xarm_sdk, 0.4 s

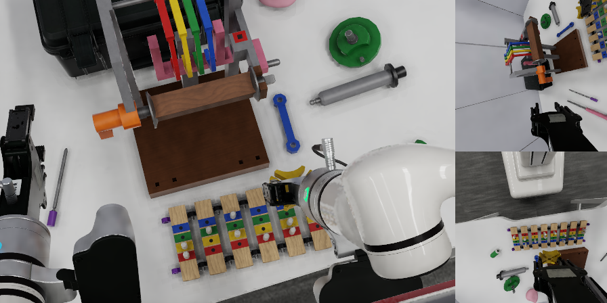R 296 -70 99, 38 1 -92, 8 100 5, 46. L 382 203 233, 87 -8 -48, -47 14 -87, 50. Camera 110 69 822, 32 -9 -94, -27 -96 0
right.set_servo_cartesian([295.6, -70.4, 98.8, 177.2, 22.3, 174.2])
right.set_gripper_position(632)
left.set_servo_cartesian([382.2, 203.4, 233.4, -119.1, 4.8, -98.0])
left.set_gripper_position(695)

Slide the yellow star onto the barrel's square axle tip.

right.set_servo_cartesian([285.2, -91.2, 107.0, 176.0, 20.2, 167.7])
right.set_gripper_position(458)
left.set_servo_cartesian([382.3, 203.4, 233.7, -119.1, 4.8, -98.0])
left.set_gripper_position(673)
